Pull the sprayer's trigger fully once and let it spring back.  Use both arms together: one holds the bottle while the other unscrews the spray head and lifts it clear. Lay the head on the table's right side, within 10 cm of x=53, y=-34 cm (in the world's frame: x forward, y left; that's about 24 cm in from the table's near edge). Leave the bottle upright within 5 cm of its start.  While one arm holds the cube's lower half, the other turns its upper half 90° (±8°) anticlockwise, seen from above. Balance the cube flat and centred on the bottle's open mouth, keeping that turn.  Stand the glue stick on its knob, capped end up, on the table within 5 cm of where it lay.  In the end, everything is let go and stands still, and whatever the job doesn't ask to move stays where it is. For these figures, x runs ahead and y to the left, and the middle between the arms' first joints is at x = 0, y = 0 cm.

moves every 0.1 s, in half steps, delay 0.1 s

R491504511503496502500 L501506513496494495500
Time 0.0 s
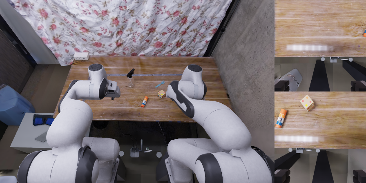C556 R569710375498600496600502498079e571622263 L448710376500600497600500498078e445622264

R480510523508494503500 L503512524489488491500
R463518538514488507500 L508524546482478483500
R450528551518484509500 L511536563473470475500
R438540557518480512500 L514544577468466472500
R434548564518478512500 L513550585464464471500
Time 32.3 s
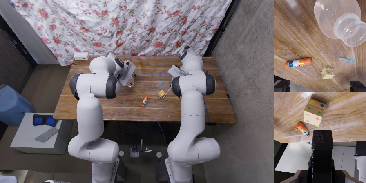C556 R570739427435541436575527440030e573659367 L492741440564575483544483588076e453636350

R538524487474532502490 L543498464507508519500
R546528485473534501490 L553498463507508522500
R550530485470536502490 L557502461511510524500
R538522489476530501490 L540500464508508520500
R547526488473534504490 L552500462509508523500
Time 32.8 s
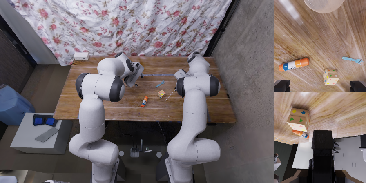C556 R581745424423529444562515423030e581664369 L506744438551585484554484583076e460635348

R554530488472536503490 L554502462509510525500
R540522493474530502490 L538500468506506521500
R549526492473532501490 L548502467507508522500
R554530490470536502490 L553506468509510525500
R543522497476530501490 L538506475508506520500
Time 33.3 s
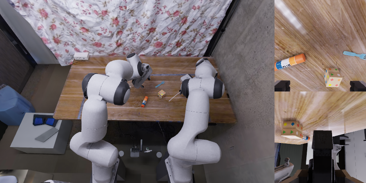C556 R592751421414520454548503412030e589670369 L519745434537592486562486577076e466635346

R549526494474532502490 L550508475507508522500
R555528493472532503490 L555514479509510525500
R542522499476526501490 L538514487507506522500
R538530501480524501490 L548516489509506523500
R531538504483520501490 L554520490509508525500
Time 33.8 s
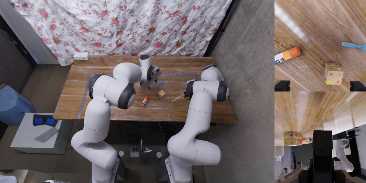C556 R601756418407513465533490406030e596674369 L530746430525596490569490572076e472636343

R520530506486516500490 L539516495507506522500
R511538509490512501490 L548520493508508520500
R505546511493508500490 L549526494509508523500
R501536513496506499490 L532522499507504519500
R500526514496506499490 L530528498506502516500
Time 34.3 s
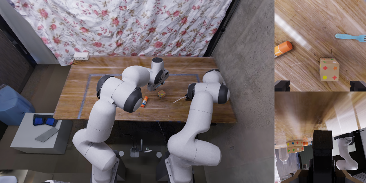C556 R605763416405510471527484405030e600680369 L543749428511599496575494566076e481640343

R499516516497506498490 L523532501504502515500
R501506517497506498490 L509526504502500511500
R501502517498508499490 L507528504502500511500
R502502516498508499490 L504528505501500510500
R500504514498508499490 L502526504501498510500
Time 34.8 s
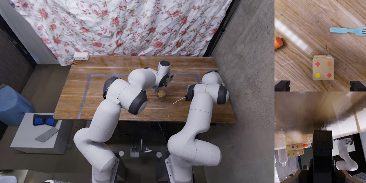C556 R605766416405510470528484405030e601683369 L550754427505600499578497563076e486645343

R501504513497508498490 L501522503502498508500
R501506513497508498490 L499520502500498507500
R500506514497508498490 L496518502500498507500
R500508514498508499490 L495518504500498507500
R500508514498508499490 L495518504500496507500
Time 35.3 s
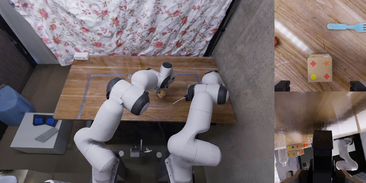C556 R605766416405510471528484405030e601683369 L553758427503600499579498562076e489648345

R500508514498508499490 L495516504501496506500
R500506514498508499490 L492512502501496506500
R500506514497508498490 L489506502501496506500
R501504513498506496490 L486502503501496506500
R502504508 L486500503
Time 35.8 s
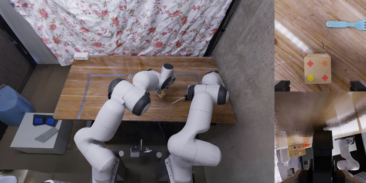C556 R605767417404509472526483405030e601684369 L554760427502600499579499562076e490650345

R501504506 L486500503
L484500502
L487502501
L489502498
L493500496
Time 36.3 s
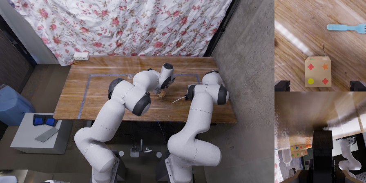C556 R605767418404510473525482405030e601684369 L553760428501600500578499563076e491650345

L494500494
L496498495
L498498496
L498498496
hold
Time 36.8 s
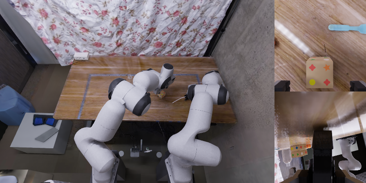C556 R605767418404510473525482405030e601684369 L552760428500600500578500563076e491650345

hold
hold
hold
hold
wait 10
R498502499500500500540 L502500501500500500496
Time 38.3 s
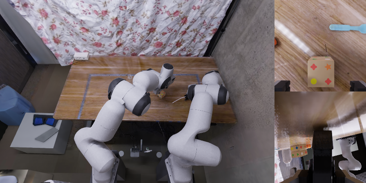C556 R605767418404510473525482405030e601684369 L552760427500600500578501563076e491649345

R498502499500500500540
R499500497500500500540
R498496496501500503518
R498494496
R499494497
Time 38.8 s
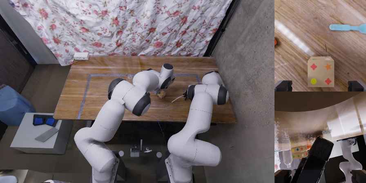C556 R605768419404511474524482405076e601684369 L552760427500600500578501563071e491649345

R499494497
R499494497
R499494497 L502514501
R499494497 L501528503
R494494516 L501546503
R491492535 L501562503
R491478547 L504568505
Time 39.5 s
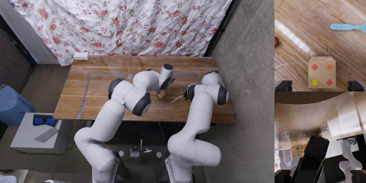C556 R604767419404510474524483404076e601684369 L551762427499600499578501563071e491650345

R496464553 L506568506
R505450544 L509554508
R510444533 L511538509
R512444522 L512526511
R511448517 L511518512
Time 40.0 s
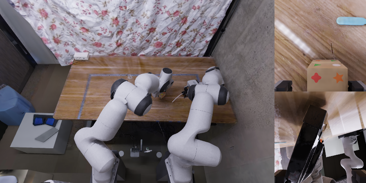C556 R603761426404509474524484404076e602684369 L550770426498600499578502563071e493654347

R508458513 L513516513
R505464511 L513516513
R502468511 L511516512
R501470510 L511518512
R501470510 L511518512
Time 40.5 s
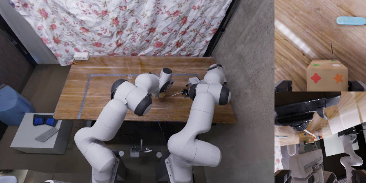C556 R605755428404510474524484404076e602681368 L551770426498600499578502563071e493654347

R503470509 L511518509
R503470509 L509514508
R503474509 L506508506
R502480508 L502502504
R501484506
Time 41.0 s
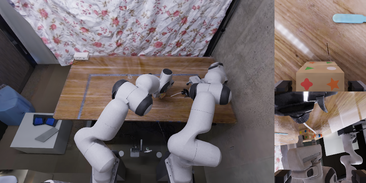C556 R605752428404510474524484404076e602679368 L552773427499600500578501563071e494657348

R501488506 L498494499
R499490504 L499496497
R499490504 L499496494
R501492503 L499496494
R502496501 L499496494
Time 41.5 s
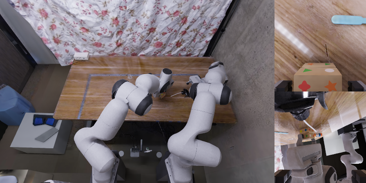C556 R605750429404510474524483404076e602679368 L552773428499600500578500563071e494657348

L499496494
L498496496
R500504500 L498496496
R498504499 L498496496
R498504499 L498496496
R500504500 L498496496
R501504498 L496498495
R501504498 L496498495
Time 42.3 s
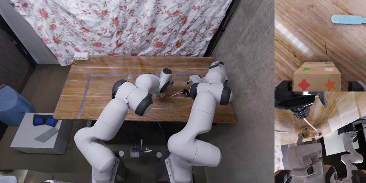C556 R605749429404510474524483404076e603678368 L552773428500600500577500563071e494657348

R501504498 L496500495
R501504498
R501504498
R501504498
R501504498
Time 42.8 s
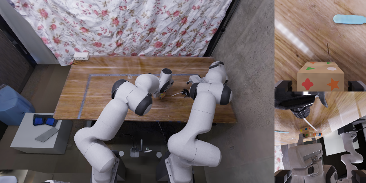C556 R605749429404510474524483404076e603678368 L552773427500600500577501563071e493656348

R501504498
hold
hold
L502500501500500500473
L501500503500500500473
L501500503500500500487
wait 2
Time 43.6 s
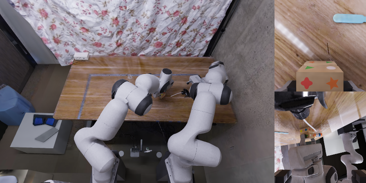C556 R605750429404510474524483404076e603678368 L552773427500600500578501563048e493656348

hold
R476496503501502503500 L499474502500504500490
R453492505503504507500 L499450502500508500490
R425486508502506511500 L488424504500514500490
R403480508503510514500 L473408504500518500490
R399472507504514515500 L465410503500518500490
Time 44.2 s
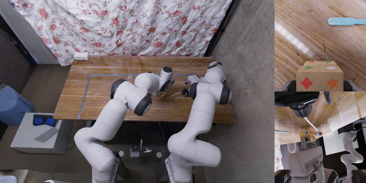C556 R602750430404508473525483405076e602678368 L553768428500600500580500560048e493654347

R396464505506516513500 L448414502501520503490
R398460502507518514500 L438418502501524503490
R399458500507518514500 L431422502501526503490
R423462497506516513500 L442442500502520504490
R423464497506518513500 L440442501501520506490
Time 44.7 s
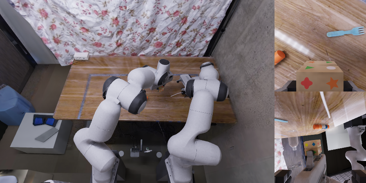C556 R585749432403501477523487404076e595672369 L546752429502600499587499549048e486644344

R419466499506518513500 L440440501501524506490
R409466500507520514500 L433432503503526507490
R425470498505516511500 L445446504504520505490
R420468497504516512500 L433452503504520505490
R417466498506516513500 L423460504503522507490
